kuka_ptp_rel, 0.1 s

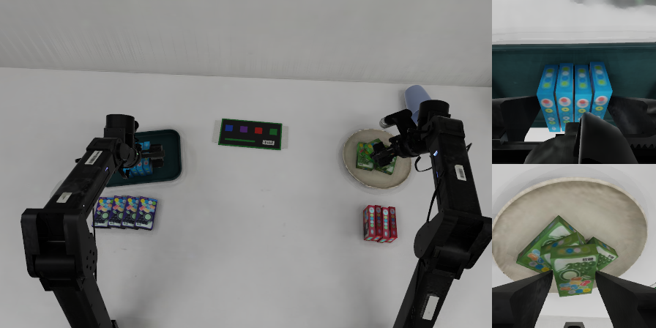R joints -11 131 123 -63 -19 -34, 522 -348 51, 33 28 -90, -45 88 10, 53. L joints 2 114 87 -35 -2 -6, 481 327 25, 42 6 -90, -15 99 0, 81. Camera 18 18 883, 48 1 -88, 4 -100 1

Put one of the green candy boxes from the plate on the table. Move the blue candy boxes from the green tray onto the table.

R: PTP_REL {A1 -0.01, A2 -0.19, A3 0.04, A4 -0.18, A5 0.05, A6 -0.02}
R: GRIP(42.4)
L: PTP_REL {A1 -0.09, A2 -0.04, A3 -0.52, A4 0.47, A5 -0.03, A6 -0.06}
L: GRIP(70.5)
